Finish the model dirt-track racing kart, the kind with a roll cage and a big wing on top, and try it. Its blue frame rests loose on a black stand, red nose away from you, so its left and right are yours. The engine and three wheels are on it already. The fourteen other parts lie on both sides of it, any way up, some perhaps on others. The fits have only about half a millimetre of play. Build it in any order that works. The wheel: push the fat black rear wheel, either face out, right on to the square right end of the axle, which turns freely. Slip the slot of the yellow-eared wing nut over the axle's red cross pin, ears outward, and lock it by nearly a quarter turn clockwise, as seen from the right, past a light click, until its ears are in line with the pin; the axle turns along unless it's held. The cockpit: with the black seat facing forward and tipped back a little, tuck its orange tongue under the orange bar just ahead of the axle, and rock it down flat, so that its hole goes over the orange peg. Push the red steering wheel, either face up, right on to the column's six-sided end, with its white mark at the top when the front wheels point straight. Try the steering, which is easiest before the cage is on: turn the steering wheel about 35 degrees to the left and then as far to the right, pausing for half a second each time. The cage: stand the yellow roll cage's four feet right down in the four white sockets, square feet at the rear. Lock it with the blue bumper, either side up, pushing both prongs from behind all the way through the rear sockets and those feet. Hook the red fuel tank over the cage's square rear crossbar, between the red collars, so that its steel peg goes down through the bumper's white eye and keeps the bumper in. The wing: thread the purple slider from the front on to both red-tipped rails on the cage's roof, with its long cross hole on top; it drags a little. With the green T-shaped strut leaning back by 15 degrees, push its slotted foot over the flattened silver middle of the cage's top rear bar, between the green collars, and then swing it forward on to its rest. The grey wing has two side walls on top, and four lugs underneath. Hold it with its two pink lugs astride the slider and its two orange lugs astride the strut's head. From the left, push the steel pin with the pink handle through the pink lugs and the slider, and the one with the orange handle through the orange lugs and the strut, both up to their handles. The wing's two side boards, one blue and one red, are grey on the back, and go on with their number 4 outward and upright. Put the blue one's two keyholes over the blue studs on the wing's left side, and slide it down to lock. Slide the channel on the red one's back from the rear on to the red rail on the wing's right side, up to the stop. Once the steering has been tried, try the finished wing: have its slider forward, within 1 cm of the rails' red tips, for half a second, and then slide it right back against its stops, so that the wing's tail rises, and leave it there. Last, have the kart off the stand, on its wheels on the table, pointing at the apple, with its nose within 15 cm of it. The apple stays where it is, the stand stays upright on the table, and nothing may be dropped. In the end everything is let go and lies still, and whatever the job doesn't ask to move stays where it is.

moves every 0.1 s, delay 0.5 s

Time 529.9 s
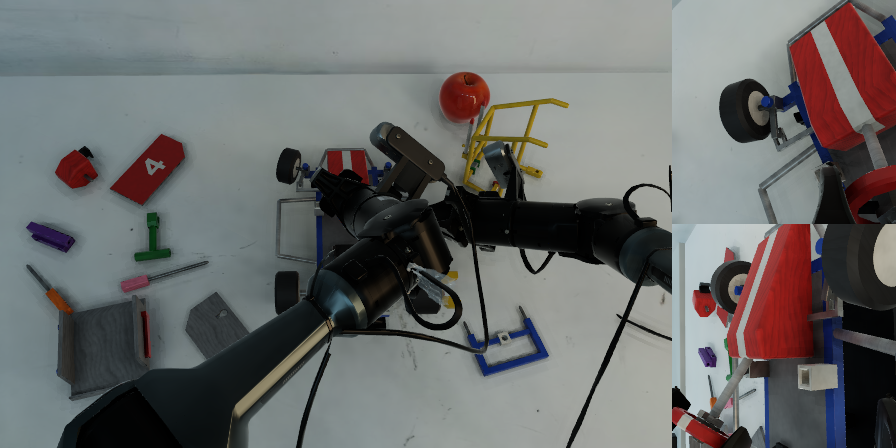C557 R525655351418546535549587502006 L504641349480572567579552468043

L499500499500484476490
L499500500500484476490
L499500500500484476490
L499500499499489483490
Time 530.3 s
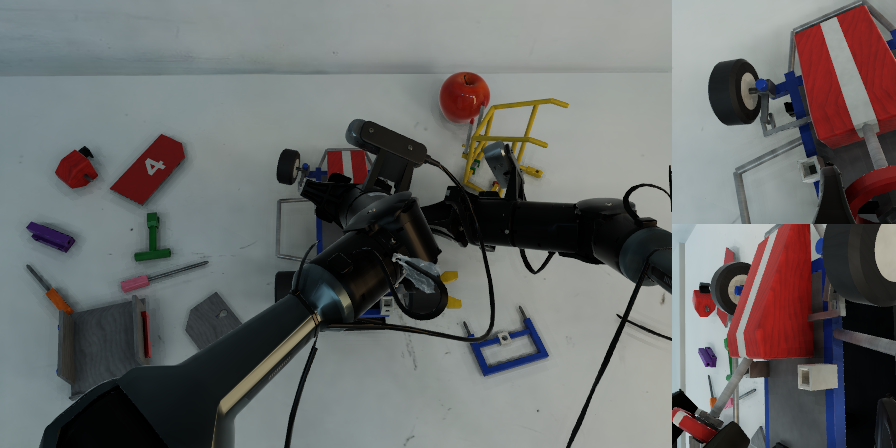C557 R525655351418546535549587502006 L504641349486574565593533482043

L499500499499494490490
L499500499499497495490
L499500500499498497490
L499501500499498498490
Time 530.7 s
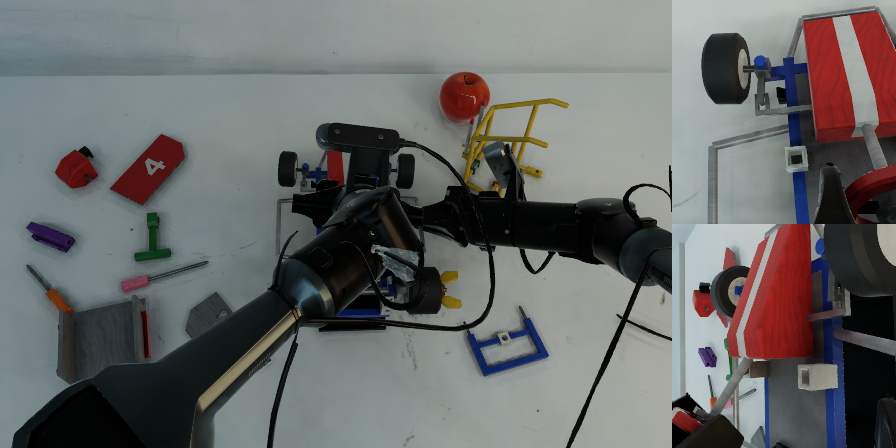C557 R525655351418546535549587502006 L503641349493576565599510498043

L499500499499498498490
R500500500500500500517 L499500500499498498514
R500500500500500500517 L499500500499499499510
R501500501499501500512 L500500499499499499508
